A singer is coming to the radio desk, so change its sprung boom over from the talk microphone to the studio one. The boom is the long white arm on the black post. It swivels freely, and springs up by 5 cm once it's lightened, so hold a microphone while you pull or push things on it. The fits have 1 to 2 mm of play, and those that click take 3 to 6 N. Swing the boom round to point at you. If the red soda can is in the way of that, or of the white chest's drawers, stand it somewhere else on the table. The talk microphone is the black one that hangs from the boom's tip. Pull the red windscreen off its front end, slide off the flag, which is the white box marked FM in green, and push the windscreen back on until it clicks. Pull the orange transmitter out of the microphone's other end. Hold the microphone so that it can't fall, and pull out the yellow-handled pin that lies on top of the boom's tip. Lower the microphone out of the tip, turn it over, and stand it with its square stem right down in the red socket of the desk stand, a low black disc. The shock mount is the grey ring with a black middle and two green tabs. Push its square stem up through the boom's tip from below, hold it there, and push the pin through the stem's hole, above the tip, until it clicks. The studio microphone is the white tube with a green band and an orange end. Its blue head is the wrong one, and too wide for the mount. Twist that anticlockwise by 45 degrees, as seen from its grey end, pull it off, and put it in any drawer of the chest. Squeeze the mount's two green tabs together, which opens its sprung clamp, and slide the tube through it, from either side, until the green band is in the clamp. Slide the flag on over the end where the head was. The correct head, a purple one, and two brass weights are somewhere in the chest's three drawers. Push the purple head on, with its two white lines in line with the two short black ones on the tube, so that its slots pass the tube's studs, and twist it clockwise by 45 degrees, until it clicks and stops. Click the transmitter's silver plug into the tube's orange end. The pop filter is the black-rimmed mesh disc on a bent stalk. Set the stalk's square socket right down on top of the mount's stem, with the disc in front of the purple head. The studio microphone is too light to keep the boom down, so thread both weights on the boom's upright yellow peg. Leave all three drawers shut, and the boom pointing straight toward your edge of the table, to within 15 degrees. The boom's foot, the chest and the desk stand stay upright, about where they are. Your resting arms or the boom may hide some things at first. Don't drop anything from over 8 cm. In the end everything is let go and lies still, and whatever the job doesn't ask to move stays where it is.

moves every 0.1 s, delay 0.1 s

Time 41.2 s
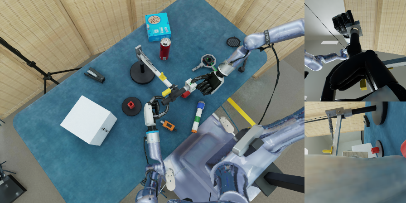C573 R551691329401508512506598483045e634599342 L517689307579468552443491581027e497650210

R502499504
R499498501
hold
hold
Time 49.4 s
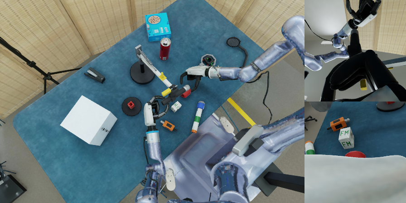C573 R549714336447551432435526571068e622615343 L517689307579468552443491581027e497650210

R499504497
R497509495
R496514491
R496517490
R497513491
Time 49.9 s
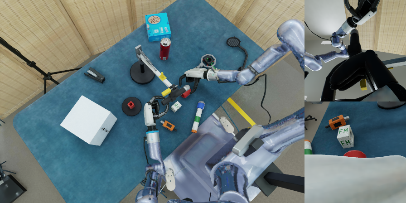C573 R547719333447551432434526571068e620618342 L517689307579468552443491581027e497650210

R498509494
R499505498500500501460
R500502500500500500460
R500501500500501500460
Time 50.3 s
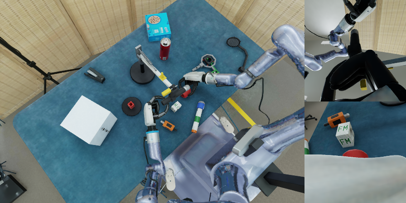C573 R546721331447551432434526571053e619622341 L517689307579468552443491581027e497650210

R500501500500501500460
R501501500500500500460
hold
hold
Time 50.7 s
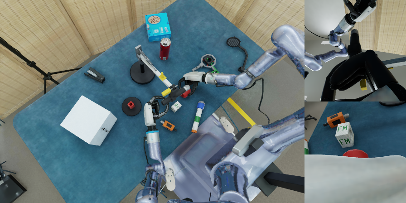C573 R546721331447551432434525571053e619621341 L517689307579468552443491581027e497650210

hold
R501496500
R501491500
R503475503499501500490
R505462505498503500490
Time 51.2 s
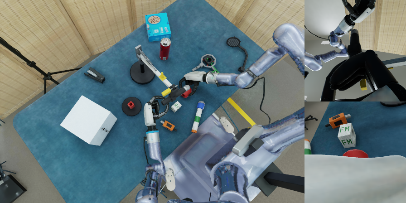C573 R548717330448551431435528570053e621615342 L517689307579468552443491581027e497650210

R512449510494506499490
R520443512490508497490
R512448508491508497490
R500455498492506498490
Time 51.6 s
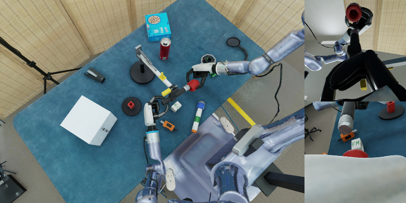C573 R554697334442545432444538573053e625596341 L517689307579468552443491581027e497650210

R493473492496503499490
R491489495
R495498497
R497499499
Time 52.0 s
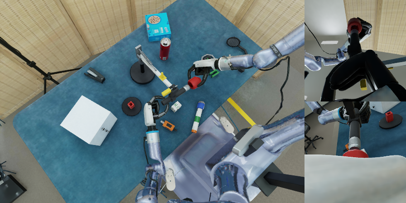C573 R552690331441543432446542573053e624586338 L517689307579468552443491581027e497650210

hold
hold
hold
hold
hold
